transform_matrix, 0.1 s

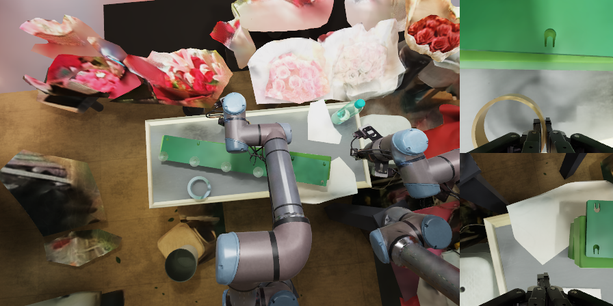R 351 -213 166, 0 0 -100, 54 84 0, 0. L 693 165 53, 0 0 -100, 54 84 0, 7. Camera 444 295 1176, 13 -6 -99, -43 -90 0
right matrix: -0.840 0.542 0.001 0.351 0.542 0.840 0.002 -0.213 0.000 0.002 -1.000 0.166; gripper: 0.000
left matrix: -0.841 0.541 -0.003 0.693 0.541 0.841 0.004 0.165 0.004 0.002 -1.000 0.053; gripper: 0.007

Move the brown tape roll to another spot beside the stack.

right matrix: -0.840 0.542 0.002 0.352 0.542 0.840 0.001 -0.213 -0.001 0.003 -1.000 0.166
left matrix: -0.841 0.541 0.003 0.695 0.541 0.841 0.002 0.165 -0.001 0.003 -1.000 0.059; gripper: 0.000
